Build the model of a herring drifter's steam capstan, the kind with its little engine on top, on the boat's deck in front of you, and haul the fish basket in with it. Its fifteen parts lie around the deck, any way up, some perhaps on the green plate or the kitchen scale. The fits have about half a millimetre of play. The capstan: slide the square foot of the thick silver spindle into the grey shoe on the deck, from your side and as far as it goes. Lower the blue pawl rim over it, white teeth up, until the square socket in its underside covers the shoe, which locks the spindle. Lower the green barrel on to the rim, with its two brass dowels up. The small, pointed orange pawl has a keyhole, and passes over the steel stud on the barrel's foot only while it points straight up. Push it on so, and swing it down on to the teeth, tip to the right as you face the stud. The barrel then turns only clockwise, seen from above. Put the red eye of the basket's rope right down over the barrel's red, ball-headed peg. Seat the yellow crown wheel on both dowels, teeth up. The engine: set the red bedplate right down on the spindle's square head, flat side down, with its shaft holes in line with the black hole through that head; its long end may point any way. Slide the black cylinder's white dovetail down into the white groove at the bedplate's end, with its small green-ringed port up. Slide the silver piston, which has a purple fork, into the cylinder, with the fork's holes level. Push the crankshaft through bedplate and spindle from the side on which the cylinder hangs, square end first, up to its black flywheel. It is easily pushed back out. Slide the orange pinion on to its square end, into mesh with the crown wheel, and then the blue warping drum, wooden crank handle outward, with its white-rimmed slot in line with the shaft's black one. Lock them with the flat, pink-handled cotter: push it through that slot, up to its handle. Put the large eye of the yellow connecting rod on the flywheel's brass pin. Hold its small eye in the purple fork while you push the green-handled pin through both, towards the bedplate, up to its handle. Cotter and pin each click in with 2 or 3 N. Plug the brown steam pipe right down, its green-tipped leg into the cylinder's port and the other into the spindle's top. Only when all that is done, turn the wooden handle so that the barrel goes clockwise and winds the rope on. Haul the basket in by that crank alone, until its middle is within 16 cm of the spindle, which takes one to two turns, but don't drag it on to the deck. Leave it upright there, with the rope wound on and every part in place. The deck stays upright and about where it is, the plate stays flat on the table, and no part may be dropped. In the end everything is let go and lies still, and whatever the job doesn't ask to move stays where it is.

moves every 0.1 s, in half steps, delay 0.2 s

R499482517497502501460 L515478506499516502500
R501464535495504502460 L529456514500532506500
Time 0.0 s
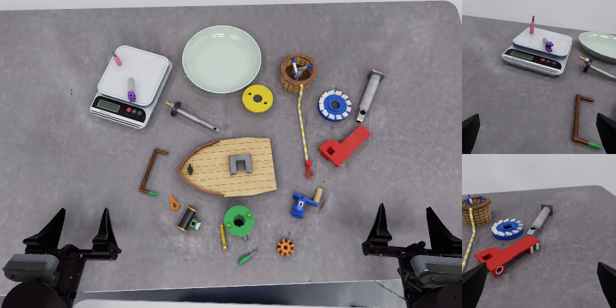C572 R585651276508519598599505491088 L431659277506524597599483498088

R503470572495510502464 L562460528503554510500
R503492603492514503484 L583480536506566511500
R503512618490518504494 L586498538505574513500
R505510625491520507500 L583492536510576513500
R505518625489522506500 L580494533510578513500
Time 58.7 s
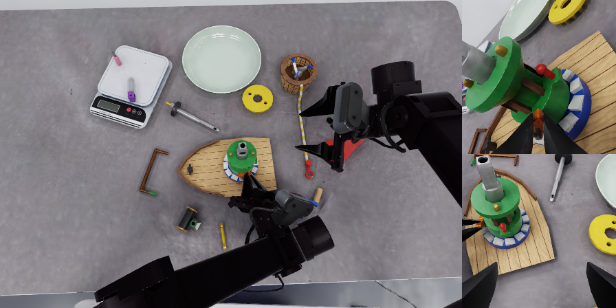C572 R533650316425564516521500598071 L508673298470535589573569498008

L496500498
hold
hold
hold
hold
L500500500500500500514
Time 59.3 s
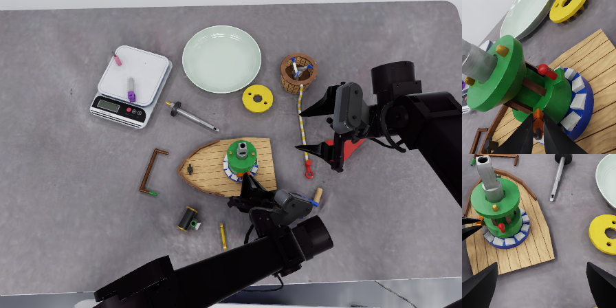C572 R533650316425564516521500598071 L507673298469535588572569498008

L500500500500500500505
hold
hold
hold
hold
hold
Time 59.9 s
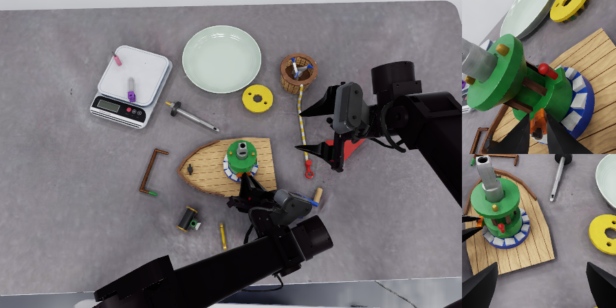C572 R533650316425564516521500598071 L507673298469535588572569498013

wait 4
R494482510496514498518 L508494481
R487462521493530497518 L514488465
R473478539490548494510 L505472450500496500500
R465504555489558491500 L490462446499492502500
R464528561485568489500 L446466458498484504500
R469534559484572491500 L412476468498480504500
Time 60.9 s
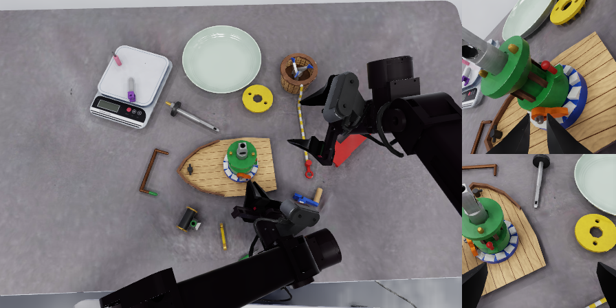C572 R532646320430567525536502593087 L509670292469535588574568498013

R474534558484574491500 L404488482499480502500
R475532557486574492500 L413494490500482500500
R475530557487574490500 L439512501500486500500
R477530556489574491500 L459526511498490499500
R482536549487572490500 L479520509
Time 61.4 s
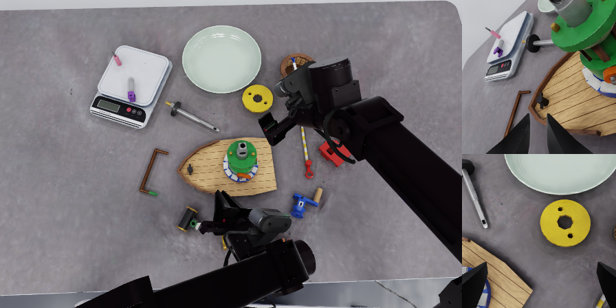C572 R524656333460578548581507558087 L491664286457535583572569509013

R486542544487570490500 L492508503
R490544539487562490500
R494544534489554489500
R502546527491544490500
R507548520493536491500
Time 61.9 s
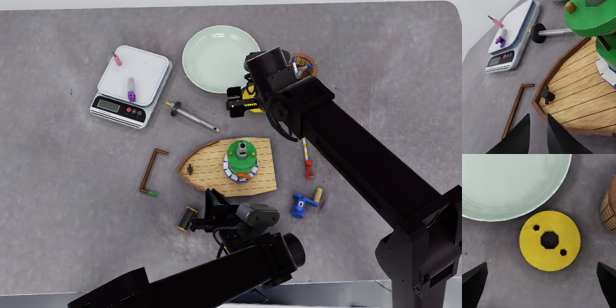C572 R519664343491585552599504511087 L488667287454535582573567512013

R508530512496522494500
R508514506500510496500
R505500504
R504498506
R504498506
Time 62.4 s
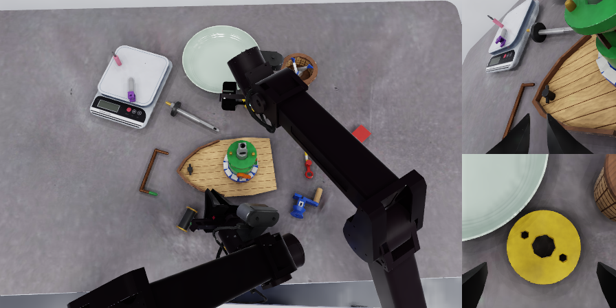C572 R520672346503588548600500493087 L487667287454535582572568511013

R504498506
hold
hold
hold
hold
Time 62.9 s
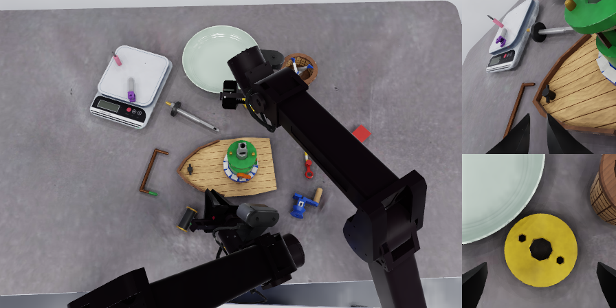C572 R520671346504587549600499492087 L487667287454535582572568511013

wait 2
R501516507
R501534513500502500500
R503546519
R506550522
R504538521
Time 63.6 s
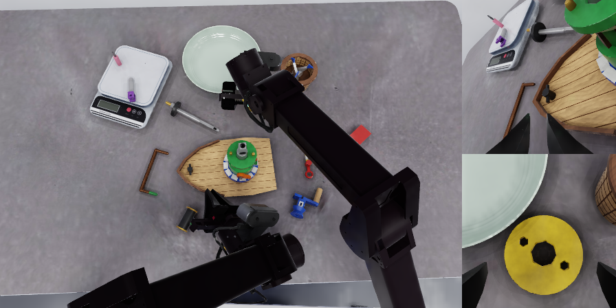C572 R520675348505587549600499491087 L487667287454535582572568511013

R501528518
R501514509
R500504504
hold
hold
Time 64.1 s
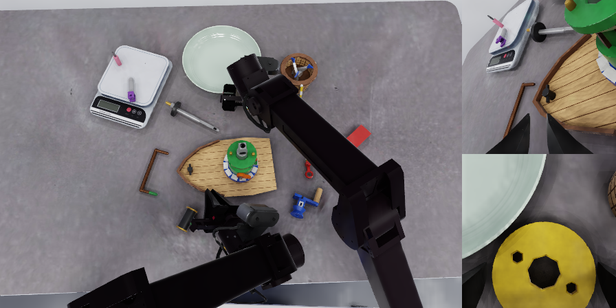C572 R520683351506587549600499490087 L487667287454535582572568511013

hold
hold
hold
hold
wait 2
R500500500500500500460
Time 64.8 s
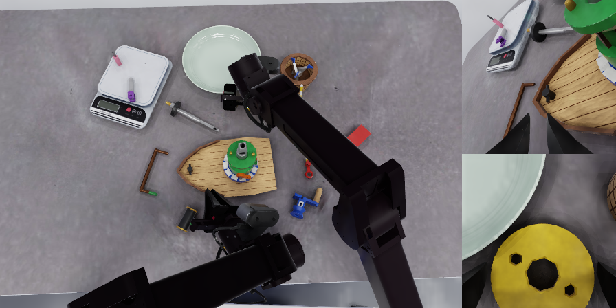C572 R520683351505587549600499491087 L487667287454535582572568511013

R500500500500500500460
R501500498500500500460
R500500500500500500460
R500500500500500500460
hold
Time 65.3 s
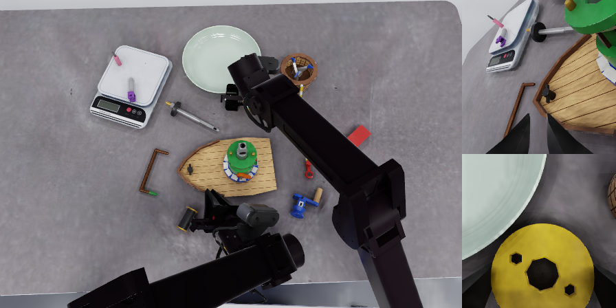C572 R520683351505587549600499491076 L487667287454535582572568511013

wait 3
R501478498499500502490 L489472489499500502540
R501454498498500506490 L479444478499500502540
R498422478492498514490 L459464474474502505540
R496400457489496521490 L444504477449502509540
R490392429480494533490 L450534484432512509529
